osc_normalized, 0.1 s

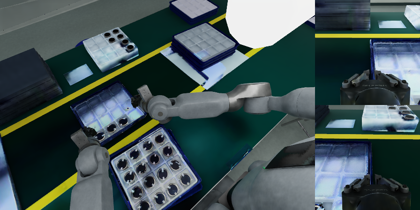R 648 45 30, 77 1 -64, 2 -100 1, 13. L 646 334 30, 81 0 -58, 1 -100 0, 13. Camera 185 235 760, 41 -31 -86, -61 -79 0

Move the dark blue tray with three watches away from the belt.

[0.008, 0.003, 0.089, -0.002, 0.006, 0.004, 0.70, -0.024, -0.004, 0.066, 0.000, 0.000, 0.000, 0.71]
